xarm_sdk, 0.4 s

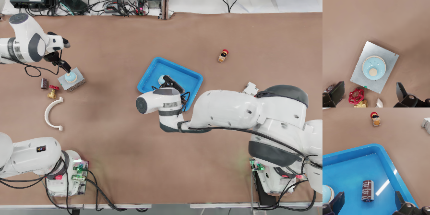R 372 -58 86, 49 -50 -72, -71 -70 1, 84. L 488 570 147, 0 1 -100, -49 -87 -1, 84. Camera -70 35 1045, 35 0 -94, 0 -100 0
right.set_servo_cartesian([372.2, -58.2, 85.6, 179.6, -44.0, -45.0])
right.set_gripper_position(849)
left.set_servo_cartesian([487.7, 570.4, 146.7, -179.4, 0.3, -29.1])
left.set_gripper_position(850)

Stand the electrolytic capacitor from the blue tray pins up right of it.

right.set_servo_cartesian([376.4, -49.9, 81.4, 179.9, -44.9, -44.4])
right.set_gripper_position(850)
left.set_servo_cartesian([490.6, 570.1, 146.8, -180.3, 0.2, -29.4])
left.set_gripper_position(848)
